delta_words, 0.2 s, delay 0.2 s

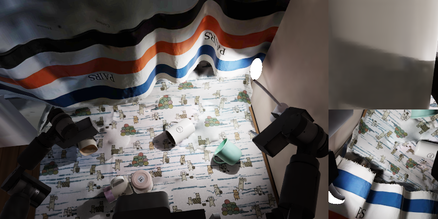R 315 870 431, -11 81 58, -76 31 -57, 86. L -363 1160 499, 8 99 10, 90 -11 42, 68. Camera 1233, -2 87 49, 100 2 0

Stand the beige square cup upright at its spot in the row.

R right 0 tipaway 0 L right 93 up 12 near 36 tipnear 13 ccw 13 tipright 25 close 41
